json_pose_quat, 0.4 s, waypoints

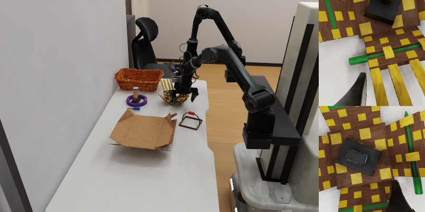R 323 -290 53, 32 14 -94, 37 -93 -1, 40. L 281 -138 51, 8 -23 -97, -94 -33 0, 98. Camera 276 1183 758, 9 -87 -49, -99 -11 0
{"right": {"position": [0.323, -0.290, 0.053], "rotation": [0.039, -0.966, -0.186, -0.174], "gripper": 0.040}, "left": {"position": [0.281, -0.138, 0.051], "rotation": [0.070, 0.810, -0.574, 0.098], "gripper": 0.098}}

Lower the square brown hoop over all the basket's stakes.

{"right": {"position": [0.309, -0.293, 0.049], "rotation": [0.037, -0.969, -0.190, -0.153]}, "left": {"position": [0.293, -0.135, 0.053], "rotation": [0.073, 0.822, -0.554, 0.108], "gripper": 0.100}}
